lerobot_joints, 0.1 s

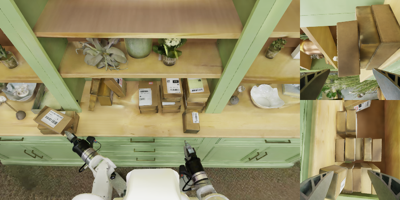R joints 27 60 -90 -132 -73 6 -15, 335 -185 117, 96 25 -15, 14 4 99, 57. L joints 113 -86 -93 -108 85 49 2, 399 462 106, 64 77 -1, -5 2 -100, 69. Camera -3 3 1085, 54 0 -84, -1 -100 -1
{"right_j1.pos": 26.7, "right_j2.pos": 60.0, "right_j3.pos": -89.8, "right_j4.pos": -131.8, "right_j5.pos": -72.7, "right_j6.pos": 5.9, "right_j7.pos": -14.9, "right_grip.pos": 66, "left_j1.pos": 112.7, "left_j2.pos": -85.8, "left_j3.pos": -93.4, "left_j4.pos": -107.9, "left_j5.pos": 84.9, "left_j6.pos": 49.0, "left_j7.pos": 1.7, "left_grip.pos": 80}

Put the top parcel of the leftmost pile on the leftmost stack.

{"right_j1.pos": 26.7, "right_j2.pos": 60.0, "right_j3.pos": -89.8, "right_j4.pos": -131.8, "right_j5.pos": -72.7, "right_j6.pos": 5.9, "right_j7.pos": -14.9, "right_grip.pos": 66, "left_j1.pos": 110.8, "left_j2.pos": -89.6, "left_j3.pos": -96.2, "left_j4.pos": -106.4, "left_j5.pos": 84.4, "left_j6.pos": 46.2, "left_j7.pos": 4.7, "left_grip.pos": 81}
